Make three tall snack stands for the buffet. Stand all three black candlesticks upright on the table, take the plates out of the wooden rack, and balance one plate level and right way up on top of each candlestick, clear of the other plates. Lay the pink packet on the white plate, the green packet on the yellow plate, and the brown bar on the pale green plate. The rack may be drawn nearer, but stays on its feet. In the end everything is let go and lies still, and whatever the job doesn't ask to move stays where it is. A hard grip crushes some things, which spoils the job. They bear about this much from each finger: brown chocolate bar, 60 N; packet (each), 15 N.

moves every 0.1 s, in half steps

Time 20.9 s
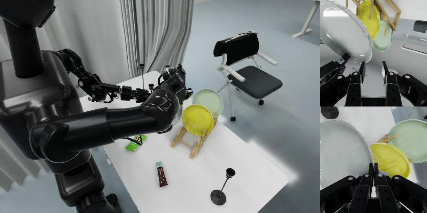C543 R524657426521587545591466524005e500587339 L493665443598520505511472405035e384627468

hold
L514510497500500500496
L528520495
L532524493499500502492
Re494476508 L531520494499498502494
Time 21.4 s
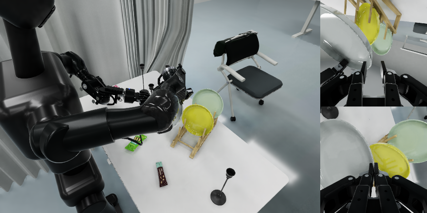C543 R524658426521587545591466523005e500587339 L497669443598521506512472405029e387630466

Re493470510 L526516494499498502493e513524480
R505494503 L523514494e511524481
L511512495497500501475
R499504497 L504504498498500499477
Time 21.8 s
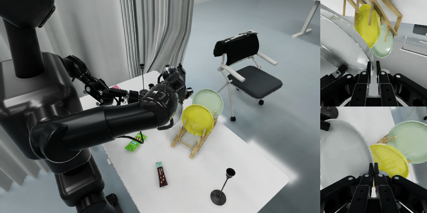C543 R524657426521587545591466524005e499584340 L501671442597522506512471405009e389633463

L500500500500500500488
hold
hold
L501498503
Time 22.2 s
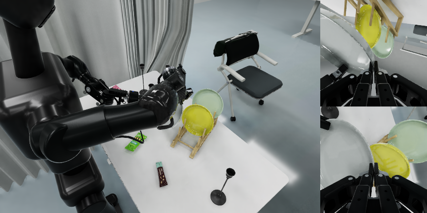C543 R524657426521587545591466524005e499583340 L501671441597522506512471405005e389633463

R502500501500500500518
R502500501500500500518
R500500500500500500514
hold
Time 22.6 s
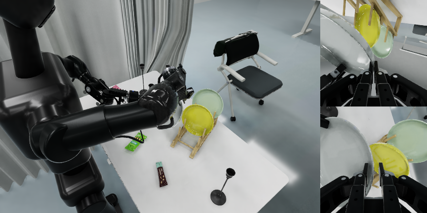C543 R524657426521587545591466523020e499583340 L501671442597522506513471405005e389633463

hold
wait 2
R495486497
R490470493
R488452489500502500509e492450490
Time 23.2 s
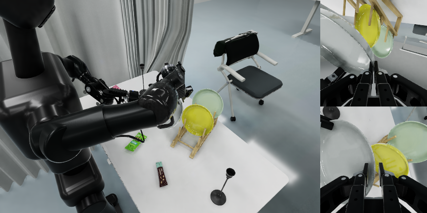C543 R522654425520587545591467524022e499581339 L501671442597522506513471405005e389632464

R486446488500500500509e489440488
R496460495501500496506 L488488525497494508496
R501484498 L475474548494486515496
L476464554498486513496
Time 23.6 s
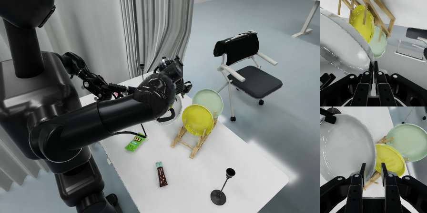C543 R521648424521587545591466523029e497574338 L498669446595528510519470407005e387630466

Re490476508 L473464550497488512496
Re486470510 L469462556494486513496e464470521
R503494502 L467458560492486512496e462468520
L477478538496490507496
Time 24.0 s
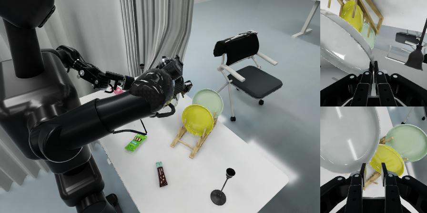C543 R521647424522587545591465523029e496571339 L493662456591538517530467411005e381623471

R499504497 L477478538496490507496
Re484472513 L469470546492488509496
Re482468516 L464460560492484509496
R503494502 L476476539497490505496
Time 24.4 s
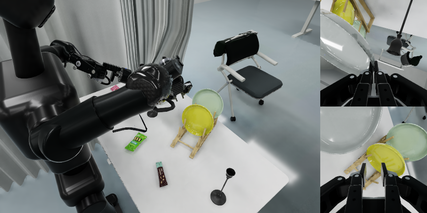C543 R521648424521587545591465523029e495569340 L486657465586545523541464416005e376616474

R499520494505508503500 L477478538496490502496
R497544486507516507500 L466478550491486506496
R493558478506518509500e504510501 L460470562490484508496
R496536485503512507500e494494508 L476480542495490504496
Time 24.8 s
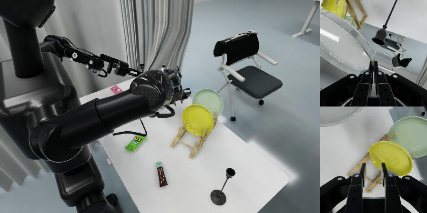C543 R520655422522586546594468514029e496572339 L480653474582550527549461422005e370610475

R497536486504512505500 L475484544495490504496e481460506
R497544486510518507500 L467488552489486505496e477452506
R492564476508524510500 L463476572492482504496
R498542482504516508500 L477484548496488502496
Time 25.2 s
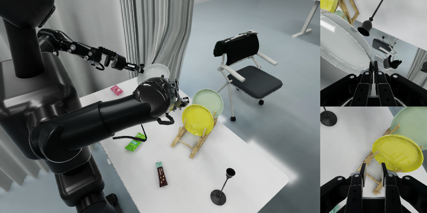C543 R519663420524584548596471502029e498576338 L474651483578555530557458430005e366603476

R497542483504514508500 L477490548496488502496
R501550481507520507500e504520505 L469498556489486505496
R495566472507524512500e505530503 L462496573489482505496
R498542482503516507500 L477496548496488502496
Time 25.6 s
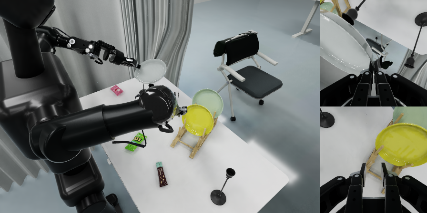C543 R518672417525583550597477490029e499582338 L468650493573559533564455438005e362599475

R498544482503516507507 L479502546495488504496e494476498
R498552482507520507506 L472508556491486506496e494474498
R495568472506524509500 L466500576494482505496
R497544479503516507500 L480500547496488502496
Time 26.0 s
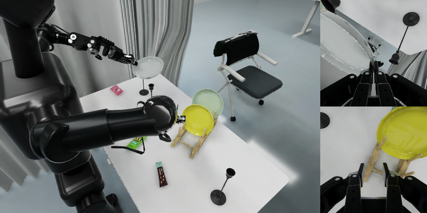C543 R517681415527582551596482478034e500589337 L463652504567564536572455447005e361596475

R496542481503516507500 L480506544495488504496
R499550480507522507500 L475512555491486506496
R496568471506524509500 L469512571493484507496
R500544478503516507500 L481504545495490504496
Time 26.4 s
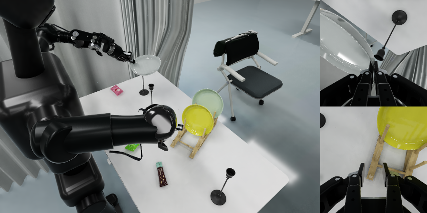C543 R515690412529580552594488467034e500597336 L458655514561569538578455456005e361595475

R500544478503516507505 L482506544495488504496
R502550479505522506505 L476514554491486506496
R497562472504522508500 L471516560491484506496e515490503
R499544480504516505500 L484510542495490504496e512488503
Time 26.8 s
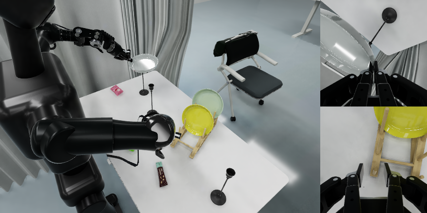C543 R514699410531579553590494456038e500604335 L453658523554574539584457466005e363595476

R502536479502516504500 L491500535498492503496
R502534482502516504500 L490502529496492502496
R502534482501514503500 L485508529495492504496
R504528483501510503500 L487508523495494504496
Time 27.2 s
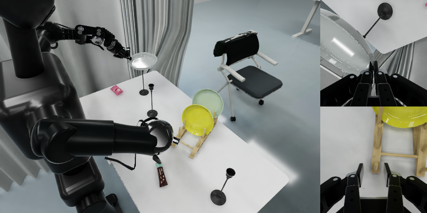C543 R514704408532579552586498450038e499609335 L451659529551576540586458471005e364595476

R503522485501508503500 L490506518
R505518486500510500500 L492506516499496502496
R503516488500510500500 L493506514499496502496
R503518488499508502500 L494506513496496502496e511488502
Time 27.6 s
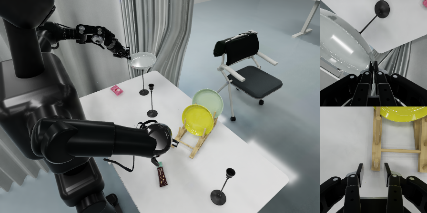C543 R513707408533579552585499447038e498612335 L449659532549577540587458474005e365595476

R506518487499508502500 L493506514e512486501
R505514489502506501500 L499494516500498500496
R504508491 L500496507
R507504490
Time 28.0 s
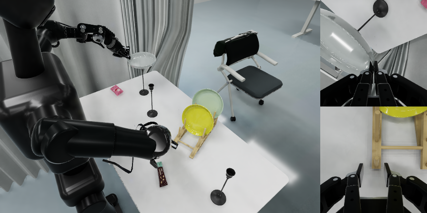C543 R513709407533579552583502445038e497614335 L448660534548578540588459476005e367593476

R508502491
R508502491
R508502491
R505500496
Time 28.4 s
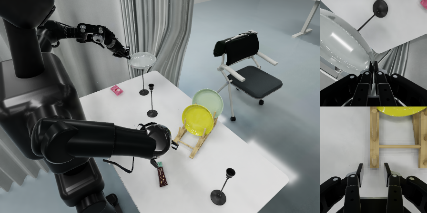C543 R513709406534579552583501444038e497613335 L448660534548578539588459476005e367593476

hold
hold
hold
hold
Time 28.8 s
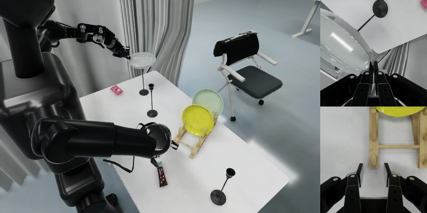C543 R514709406534579551583501444038e497613336 L448660534548579539588459476005e367593476

R508516510498500499496 L500506500
R514530519 L499512497
R510536521499500502492 L501518496499500502496
R508534520501500503494 L499518494
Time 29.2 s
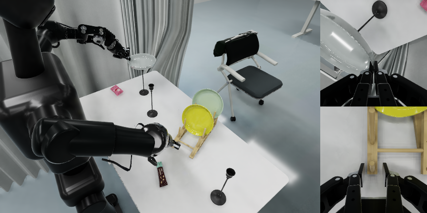C543 R517714410535579551583500444032e495617339 L448662533547579539588459476005e367594476

R508528517500500500492 L499510497501500503516
R505526513500500500495 L498504499502500501516
R499516509499500502478 L501502498500500500513
R497508501499500502480
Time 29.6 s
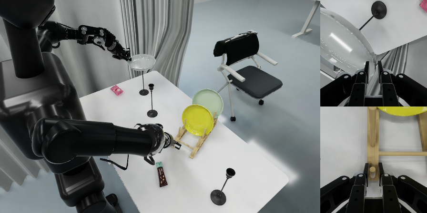C543 R518718412535579551583500444015e492620342 L448663533547579540588459477020e368594477

R497502501500500500488
hold
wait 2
L493482500500500500506
L486460503500500500506
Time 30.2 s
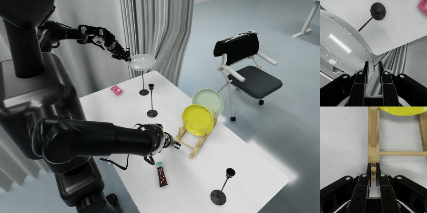C543 R518718412535579551583500444010e492620341 L447662533546580539589460477023e367593476

R505500482500494500490 L477448509501494498507e482464495
R510500463500488500490 L471448511502490501500e480464494
R517498446499484502490 L456478511502482504508
R522498440499484502490 L445512506501476503506
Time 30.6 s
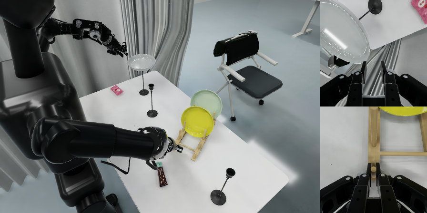C543 R518718407530579554587501451010e495619337 L442655534543580543590461483030e363588475

R523498445498486499490e515488452 L441532501499478504500
R520498449498486499490e511490455 L447542500498478506512
R518500445499486502490 L452554499498478506512
R519500440500484500490 L455562496498478506508
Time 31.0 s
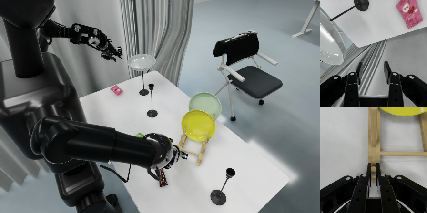C543 R522718395522579557593501463010e497616328 L430665535531581550593464501044e362590475

R520500441498484499490 L464568492498476506512e523508506
R523500441498484499490 L471572493497476508511e535512509
R522498443500484500490 L486562495500480507507
R522500443500484500490 L490566493501478506512
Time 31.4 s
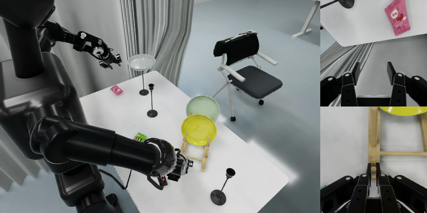C543 R525717385514579560597501475010e498614322 L424678534518583554593468518057e367593476

R521502444499484497490 L489576488497476508511
R520502446499486497490 L492574487497478508507
R515502452500488500490 L495574489500478507511
R514502461500490500490 L496578488497476508510e568538496
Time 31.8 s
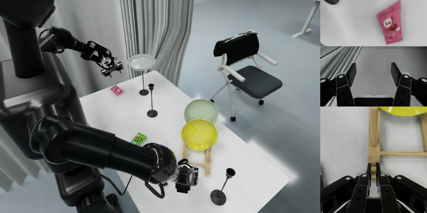C543 R528718375508578561599501485010e498615318 L421693532504584554590473535071e377602477

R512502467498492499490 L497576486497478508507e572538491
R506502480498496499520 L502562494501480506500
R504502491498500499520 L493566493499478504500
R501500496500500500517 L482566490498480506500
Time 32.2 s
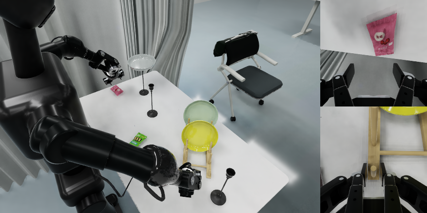C543 R529718373507579561599500488027e498616317 L419707532492584554584477549075e388611474

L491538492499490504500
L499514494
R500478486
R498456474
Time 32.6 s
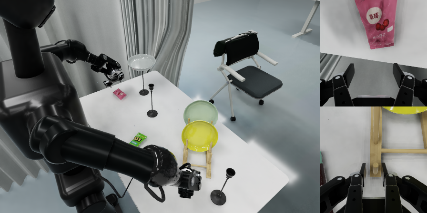C543 R528716371506579561599501488029e498613316 L419710531489584553583478551075e391614472

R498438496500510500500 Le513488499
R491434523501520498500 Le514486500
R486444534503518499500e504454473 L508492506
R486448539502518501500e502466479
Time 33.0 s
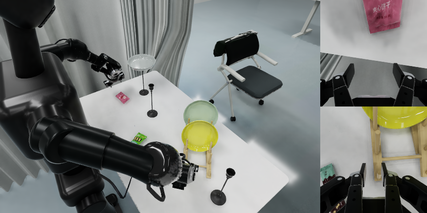C543 R526705374514579560597500477029e500602311 L419710531490584553583478551075e392613473

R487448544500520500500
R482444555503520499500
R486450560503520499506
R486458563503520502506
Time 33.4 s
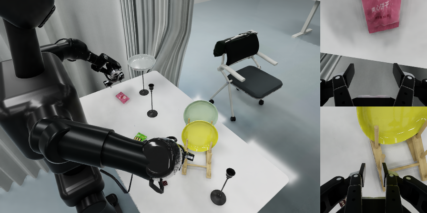C543 R524696384524579557592500461032e501597311 L419710531489584553583478551075e393613473

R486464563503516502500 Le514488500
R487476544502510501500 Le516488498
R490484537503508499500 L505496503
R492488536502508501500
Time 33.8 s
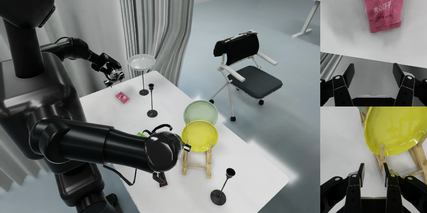C543 R523691392529578555588501453034e502597315 L419710531490584554583478551075e394611472

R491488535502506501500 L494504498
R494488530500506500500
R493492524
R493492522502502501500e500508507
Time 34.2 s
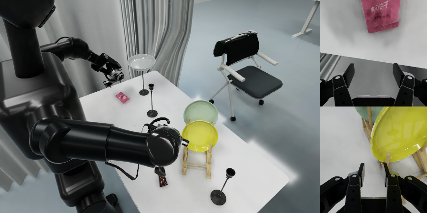C543 R522689397531578554586501449034e502598319 L418710531489584553583478551075e395611472

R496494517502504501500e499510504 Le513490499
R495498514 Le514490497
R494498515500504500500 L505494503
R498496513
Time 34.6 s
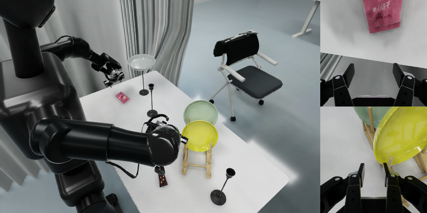C543 R521689400532578553585501447034e502599320 L419710531490584553583478551075e396610472

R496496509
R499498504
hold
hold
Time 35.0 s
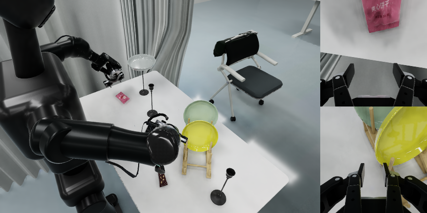C543 R521689400532578554585501447034e502599321 L418710531489584553583478551075e396610472

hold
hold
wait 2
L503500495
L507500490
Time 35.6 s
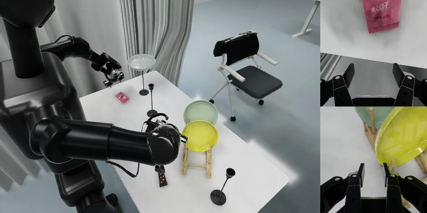C543 R521688401532578554585502447034e502599321 L419710530489584553583478551075e396610472

L504500493
hold
hold
hold
R514506512500504500500 L511494476496494499500
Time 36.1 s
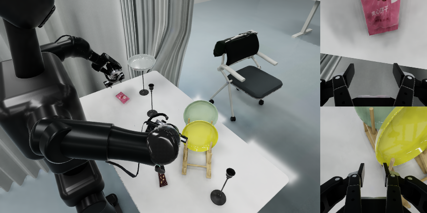C543 R522689401533578553584502446034e502599322 L419710529489584553583479552075e397609472

R526514522500508500500 L525490452493490500500
R521516526499504502493 L543498440491490499500
R511516522499500502492 L548508441489492498500
R510512521500500500494 L547512442491492496500
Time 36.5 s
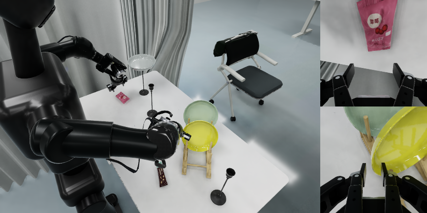C543 R526691406534578553583501444028e501602326 L426710517486588546579482559075e402609470

R508514520500500500493 L541520450494494498500e543510476
R510514521499500502494 L538530455496494499500e547518469
R505510513499500502474 L529538479498500499495
R499504504500500500477 L511548491500502500495
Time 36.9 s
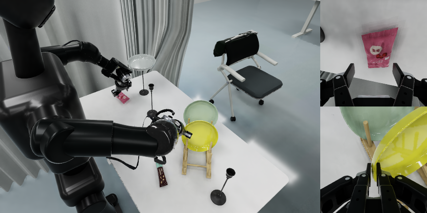C543 R528692410534578552583502444009e501603330 L433716511485589543576482562072e409614465

R497504498500500500489 L495548497500500500495
R499504497500500500495 L496544495500500500495
R500490500499500502495 L497526498500500500495
R499474504499500502495 L498512496499500502495
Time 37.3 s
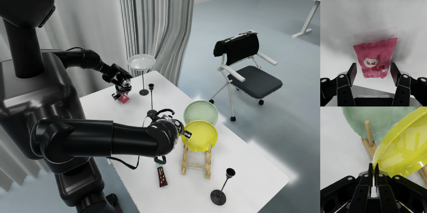C543 R528692409534578552583502444006e501603330 L432723511485589544577482562067e410620462

R504454512 L500502500500500500495e511496495
R505442518 L498500499500500500495e511494495
R506432519501498496495 L503498502500502500495
R505428521 L504500501500500500495
